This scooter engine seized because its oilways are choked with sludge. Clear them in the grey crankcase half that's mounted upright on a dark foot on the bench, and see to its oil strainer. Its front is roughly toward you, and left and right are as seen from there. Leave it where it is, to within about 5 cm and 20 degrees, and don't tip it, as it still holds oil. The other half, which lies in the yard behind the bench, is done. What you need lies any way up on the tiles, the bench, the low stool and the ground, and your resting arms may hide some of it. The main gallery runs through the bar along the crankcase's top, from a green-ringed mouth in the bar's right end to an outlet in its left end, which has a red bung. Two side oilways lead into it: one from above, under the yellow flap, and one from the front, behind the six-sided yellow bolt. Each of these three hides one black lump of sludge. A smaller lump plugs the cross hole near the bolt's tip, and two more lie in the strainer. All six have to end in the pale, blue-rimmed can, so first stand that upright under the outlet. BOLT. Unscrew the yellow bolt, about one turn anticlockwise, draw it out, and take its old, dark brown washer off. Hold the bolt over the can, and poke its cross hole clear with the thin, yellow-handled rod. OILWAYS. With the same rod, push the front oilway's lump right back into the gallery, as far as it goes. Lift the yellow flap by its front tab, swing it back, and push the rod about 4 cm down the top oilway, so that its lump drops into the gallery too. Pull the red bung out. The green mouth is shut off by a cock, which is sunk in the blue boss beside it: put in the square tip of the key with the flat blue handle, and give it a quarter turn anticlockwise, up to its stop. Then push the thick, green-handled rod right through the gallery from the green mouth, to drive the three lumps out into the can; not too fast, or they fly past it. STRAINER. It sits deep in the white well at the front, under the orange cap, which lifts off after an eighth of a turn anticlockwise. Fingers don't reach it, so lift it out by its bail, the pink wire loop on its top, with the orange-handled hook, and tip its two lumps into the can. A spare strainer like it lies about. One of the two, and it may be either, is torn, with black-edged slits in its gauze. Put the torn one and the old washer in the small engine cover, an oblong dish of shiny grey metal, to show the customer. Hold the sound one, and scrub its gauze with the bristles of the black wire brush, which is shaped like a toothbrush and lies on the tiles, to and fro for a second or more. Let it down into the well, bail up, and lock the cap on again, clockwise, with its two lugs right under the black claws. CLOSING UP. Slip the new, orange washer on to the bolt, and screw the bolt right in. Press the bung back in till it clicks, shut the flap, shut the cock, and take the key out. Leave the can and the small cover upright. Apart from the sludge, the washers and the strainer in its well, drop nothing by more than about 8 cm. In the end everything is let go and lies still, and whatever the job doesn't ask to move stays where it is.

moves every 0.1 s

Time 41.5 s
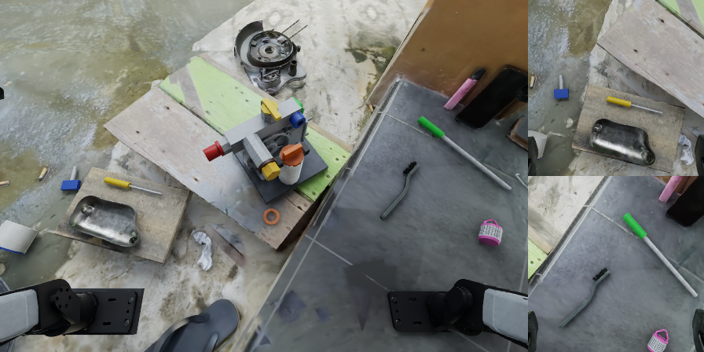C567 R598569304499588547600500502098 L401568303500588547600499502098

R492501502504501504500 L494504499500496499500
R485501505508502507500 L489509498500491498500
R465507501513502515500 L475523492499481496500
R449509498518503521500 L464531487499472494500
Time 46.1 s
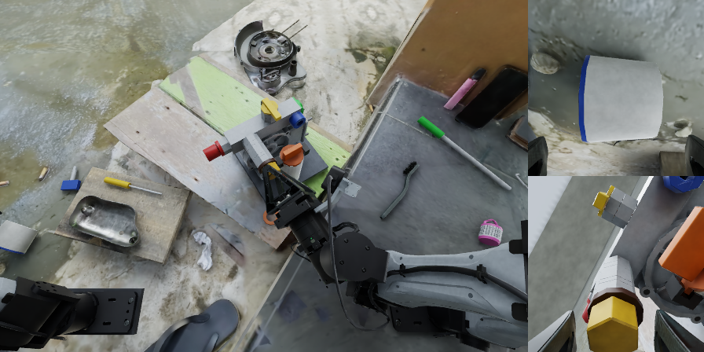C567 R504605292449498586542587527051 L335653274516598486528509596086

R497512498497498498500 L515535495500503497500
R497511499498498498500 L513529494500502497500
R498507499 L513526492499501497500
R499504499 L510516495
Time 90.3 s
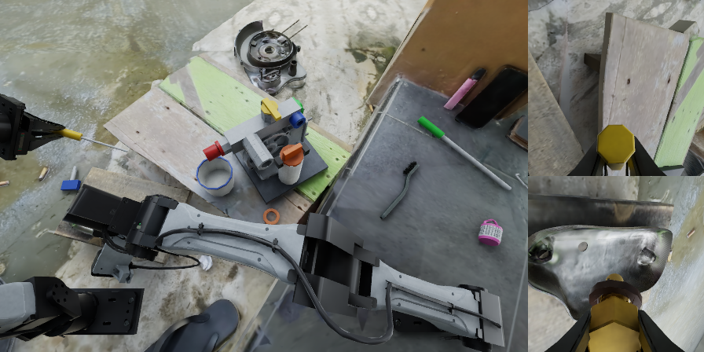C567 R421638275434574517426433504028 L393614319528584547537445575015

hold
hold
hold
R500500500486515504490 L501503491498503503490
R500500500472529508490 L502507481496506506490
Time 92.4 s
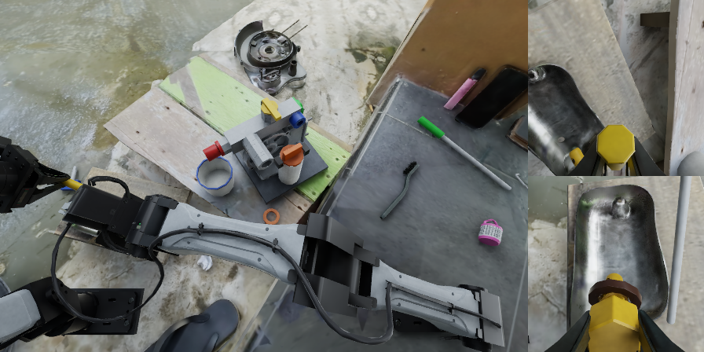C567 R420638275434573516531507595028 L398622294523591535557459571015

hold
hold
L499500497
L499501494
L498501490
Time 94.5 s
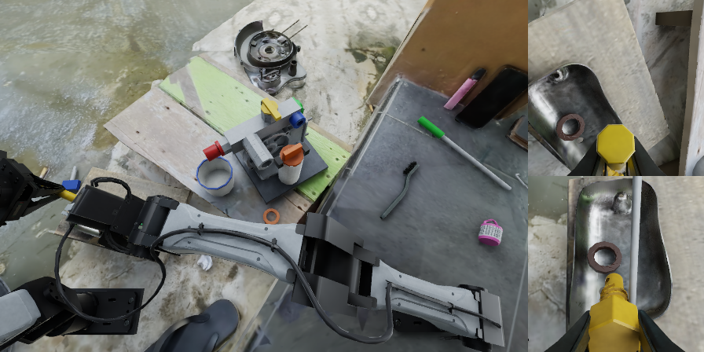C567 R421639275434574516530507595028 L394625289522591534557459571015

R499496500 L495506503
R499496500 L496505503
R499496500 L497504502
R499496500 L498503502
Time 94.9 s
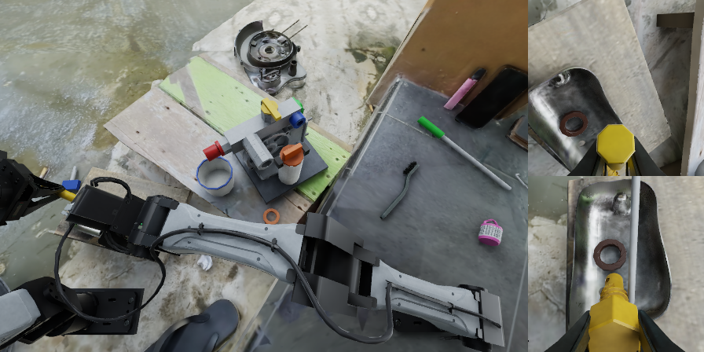C567 R420639275434574516530507595028 L393626289522591535558459571015

R500497500 L498502502
L499503502
L499503502
L499502501
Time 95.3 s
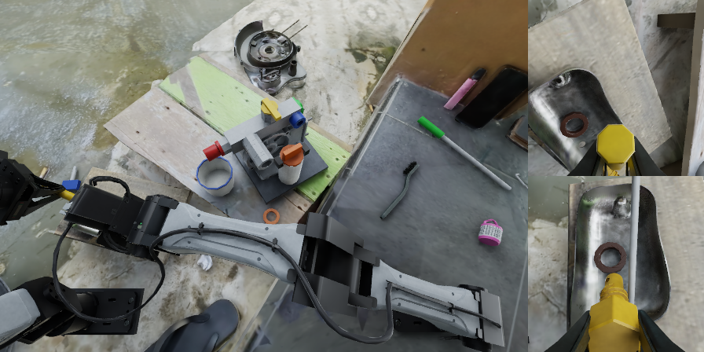C567 R420638275434573516530507595028 L393627289522591534557459571015

hold
hold
R501502499
R501503499
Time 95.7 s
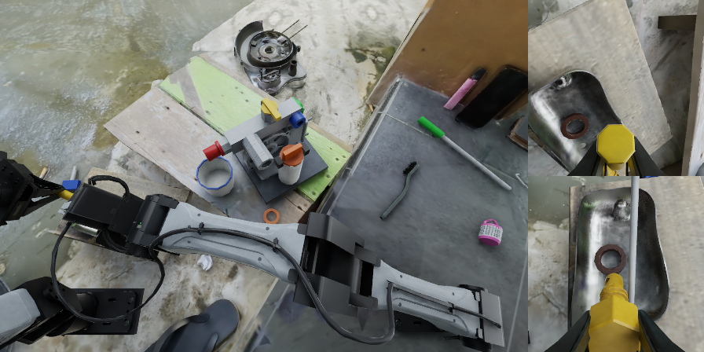C567 R420638275433573516530507595028 L393627289522591535557459571015

R501504499
R501504499
R501504499
R501504499
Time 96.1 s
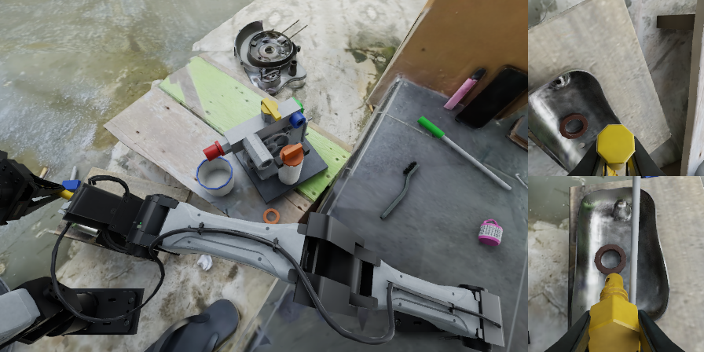C567 R420638275434573516530507595028 L393627290523591535557459571015

R501504499
R501503499
R501503499
R501503499
R501503499
R500503499
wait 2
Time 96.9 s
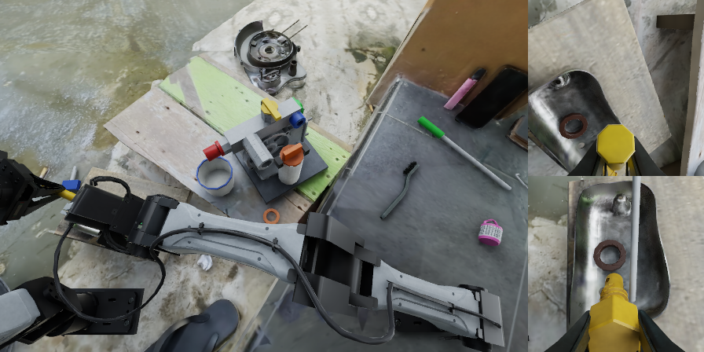C567 R421639275434574516531507595028 L393627290523591535557458571015

hold
R499500500 L502500505499500499490
R500500500 L504499511498499499490
R501494499500500499490 L501483520498499499490
R503489499 L497463529499499500490
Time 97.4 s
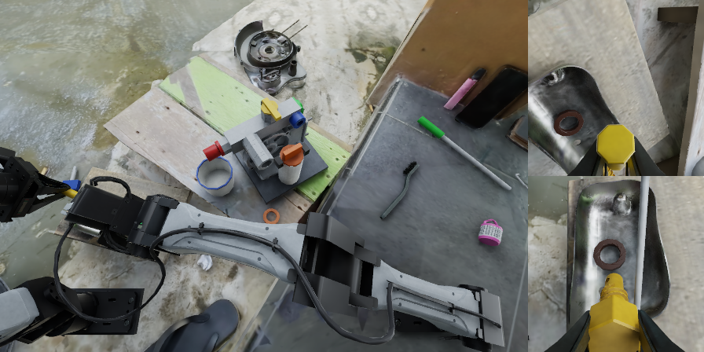C567 R421639275435574516531507595028 L394626292525591532557459572015

R500463503503503504490 L491455530501497503490
R496438507505505511490 L493460522500496504490
R513425512510514522490 L506476504496496510490
R531424516514522531490 L515486495493497518490
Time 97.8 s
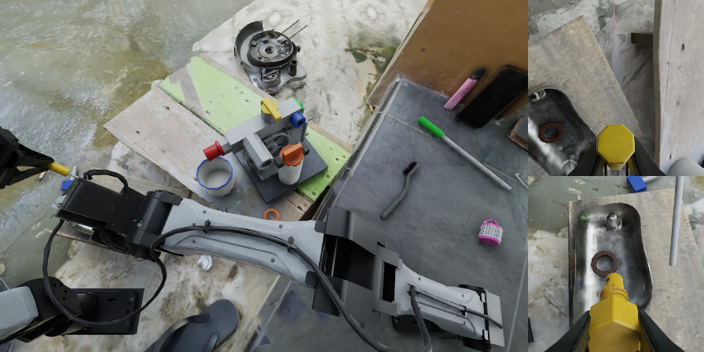C567 R426629277433570523536504593028 L393615300520592534559461570015

R550441517515528535490 L527489489495497525490
R548449518517531540490 L531488486498496529490
R550460515517532540490 L531487483505493530490
R556466513516533539490 L527484484512490530490
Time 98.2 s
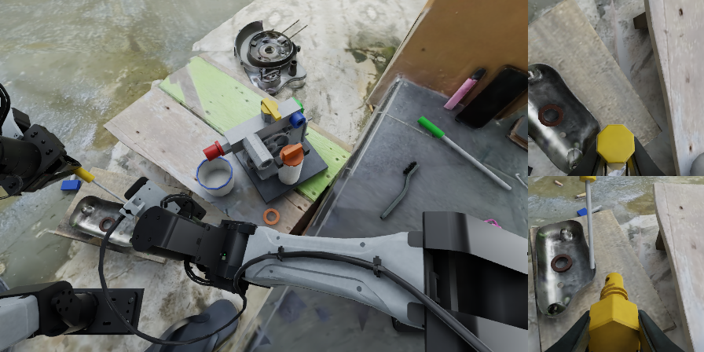C567 R448622279428548550558501581028 L410613296500595533573478564015

R560462513516533540490 L524478484523488526490
R564456514516533542490 L522470486532488523490
R564461513516531540490 L519465489539488514490
R565470512515530537490 L517461491543488507490
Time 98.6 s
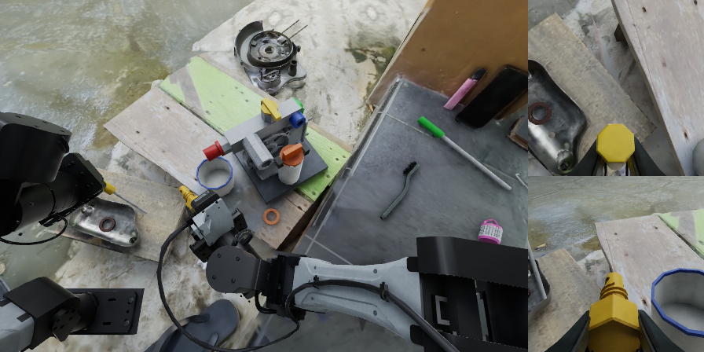C567 R469619282436519575577508563028 L424607288486582556581477554015

R545488516511522528490 L512460492544488497490
R526510521507516518490 L512459492544490491490
R510519520504509509490 L510457492543491482490
R503518518502506504490 L512456491542494476490
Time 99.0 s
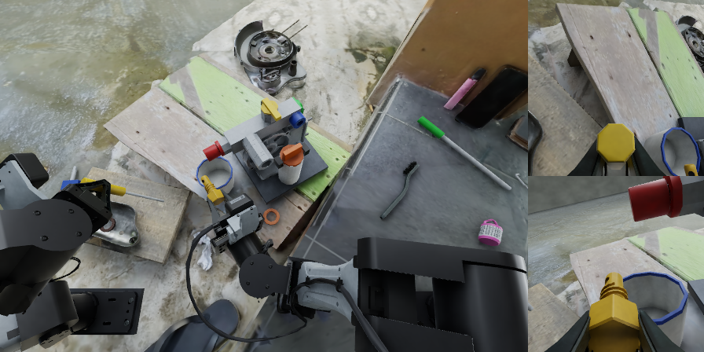C567 R476621285445505583583517554028 L433600283494560580580456540015

R500506512502504504490 L516463493537496473490
R499502506502502503490 L522472494532498472490
R501506502 L520486503523496479490
R502509501 L517495509515495485490
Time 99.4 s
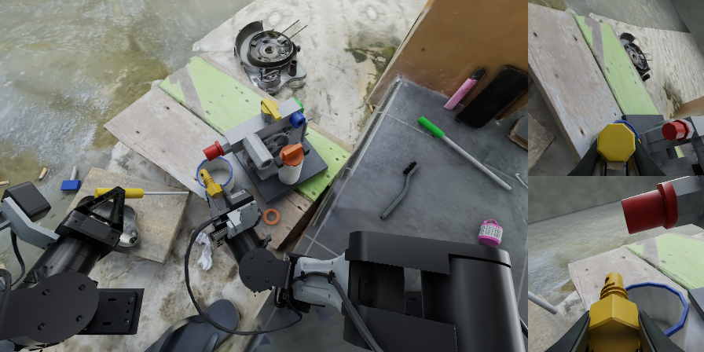C567 R475620288447501585583519552028 L442597279511536593571432518015

R502511501 L511497513510493490490
R502511502 L510498512507495495490
R502510501 L505494509506496496490
R502504501 L502491506506496496490
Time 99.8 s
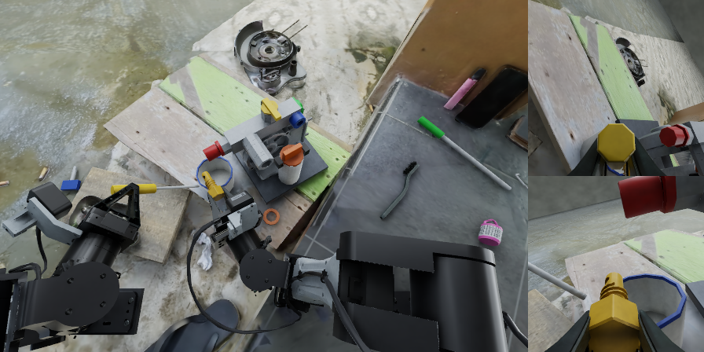C567 R476623288447502585584518552028 L445600282509532594567428518015

L499489504505497496490
R501498501 L498491503505497498490
L496492502504497499490
L496492502504496499490
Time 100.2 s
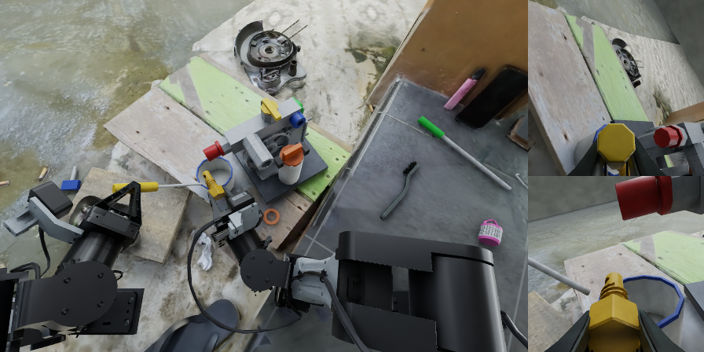C567 R476622288447501585584518551028 L446600282510530595566426517015

L496493502504497499490
L497494502503497499490
L498495501
L499498500
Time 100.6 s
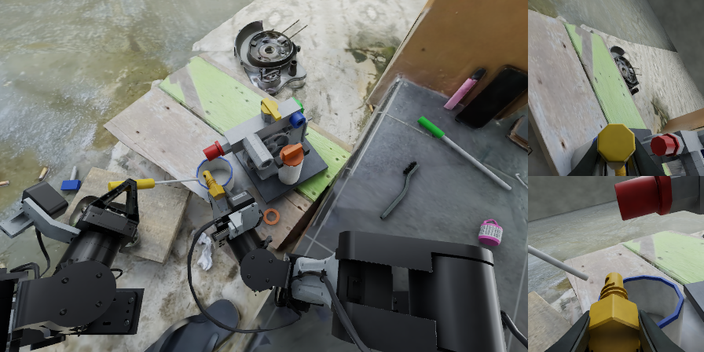C567 R476622288448501585584518551028 L445598283507527596565426516015

hold
hold
hold
hold
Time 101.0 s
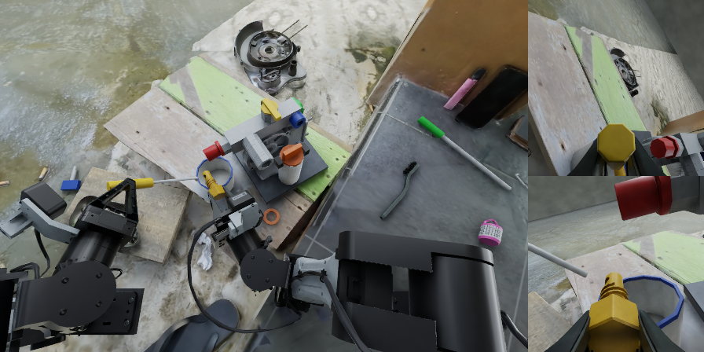C567 R476622288448501585584518551028 L445598283506527596564425516015

L502501501
L504501502499501499490
L506502503
L507503503
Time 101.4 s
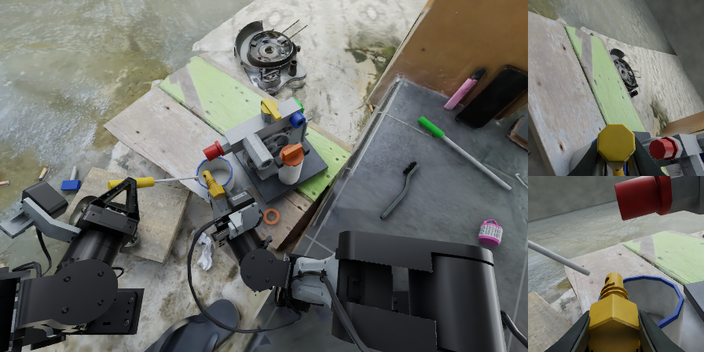C567 R476622288448501585584518551028 L445598283506526596564425517015

L508505503
L508507503
L506507502
L504506501
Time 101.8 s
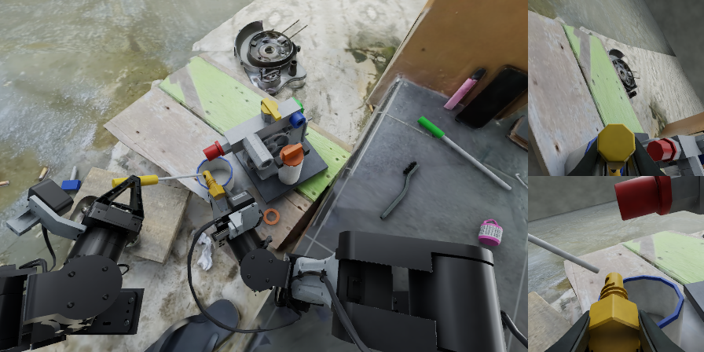C567 R476622288448501585584518551028 L446598284506526596563424517015

L504506500
L504507500
L505508501
L505507501
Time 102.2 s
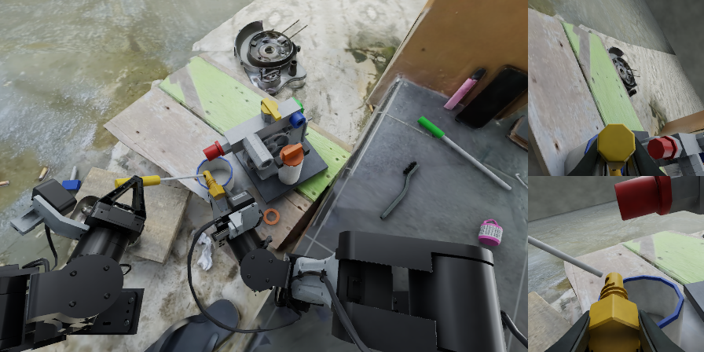C567 R476622288448501585584518551028 L447599284507526596563424517015

L504506501
L504505501
L503504501
L503504500
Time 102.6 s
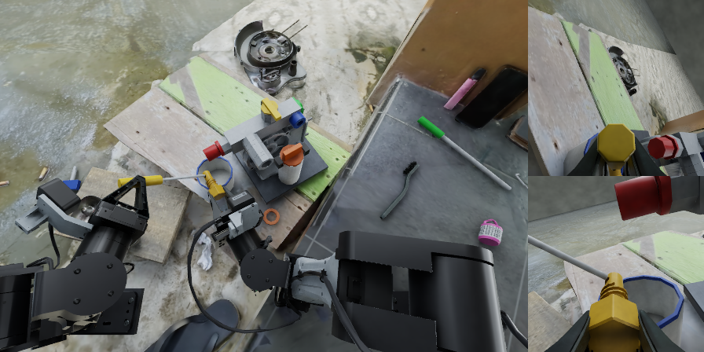C567 R476622288448501585584518551028 L448599285507527596563424516015

L502504500
L502504500
L501503500
L501503500
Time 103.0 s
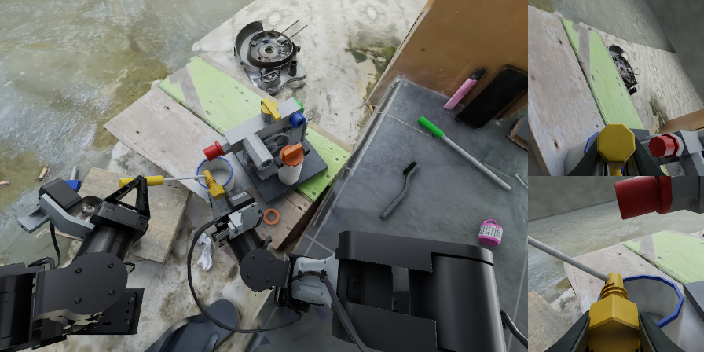C567 R476623289448502585584518551028 L448600285507527596564425516015

hold
hold
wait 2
L502501501
L504503502
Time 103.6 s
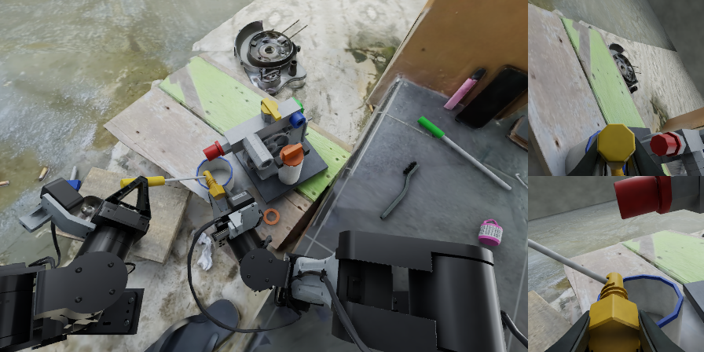C567 R476623289448502585584518551028 L448600285508527596564425516015

L506504503
L507505503
L507505504
L508505504
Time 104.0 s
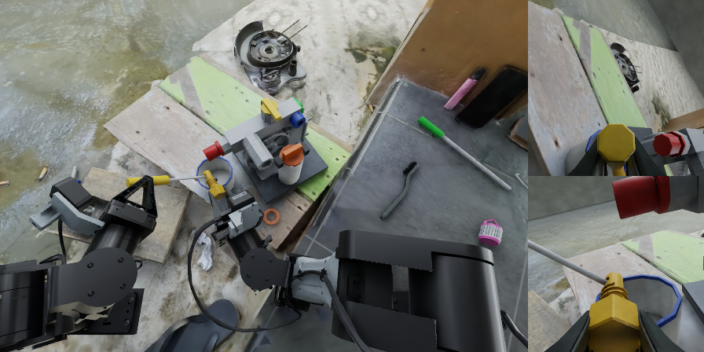C567 R476623289448502585584518551028 L450602286507528596564425517015

L507503502
L505501501
L502499500
hold
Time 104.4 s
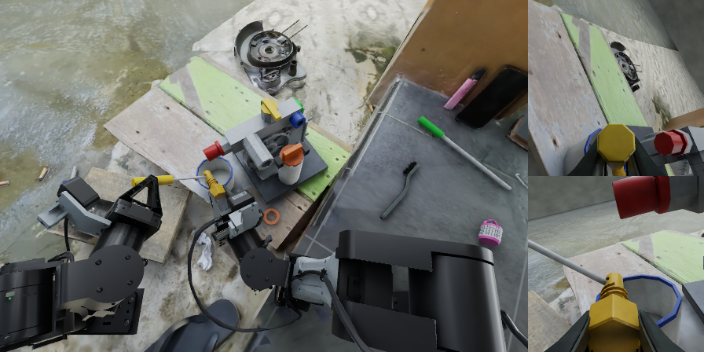C567 R476623289448502585584518551028 L451603287507528596565426517015

hold
hold
hold
hold
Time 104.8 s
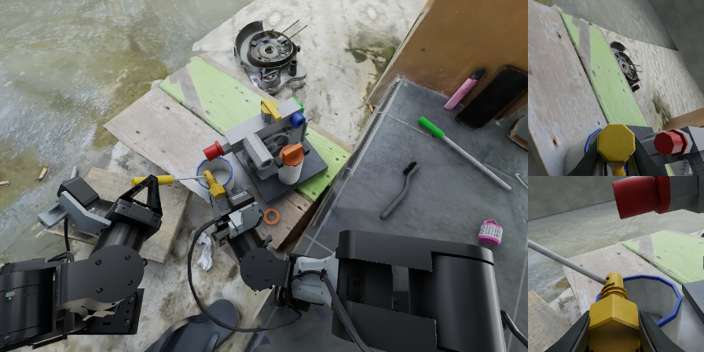C567 R476623289448502585584518551028 L451603287507528596565426517015

hold
hold
hold
hold
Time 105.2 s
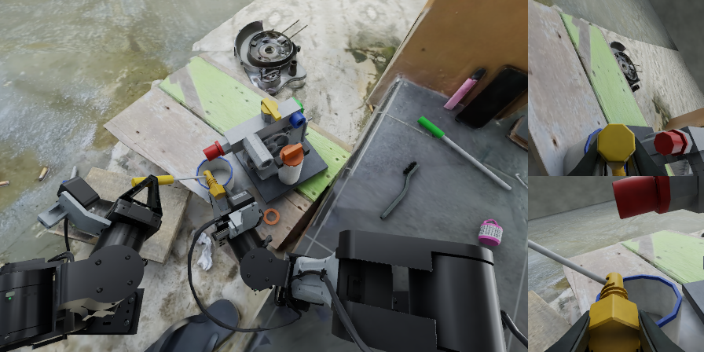C567 R476623289448502585584518551028 L451603287507528596565426517015

hold
hold
hold
hold
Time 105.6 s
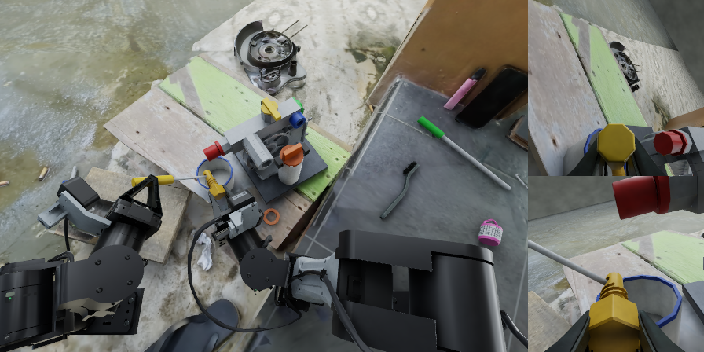C567 R476623289448502585584518551028 L451603287507528596565425517015

hold
L495499498500500502490
L489498496499499504490
L482495493499499506490
L477493491499498508490
R502500501 L470485487499498509490
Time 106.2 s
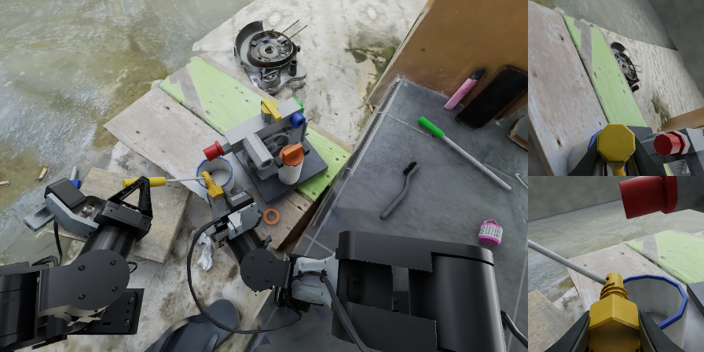C567 R475623288446502584583518553028 L448601285508528596564425517015

R503500502500502501490 L463478484499497510490
R507498497500503501490 L463472484501497507490
R511497490 L465470486502496504490
R517498475499498498490 L480479490503498508490
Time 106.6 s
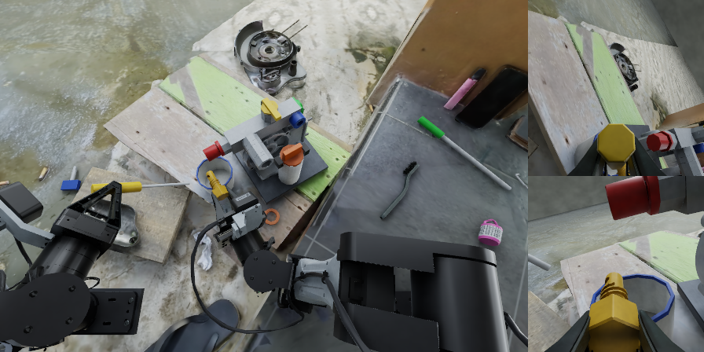C567 R479623288449502586585518550028 L441593279510530595565426516015

R519496461499493496490 L494486494504500512490
R523497456497483490490 L512495494505505523490
R525499459495476485490 L526498492505509531490
R528505468493470480490 L536496490507514539490
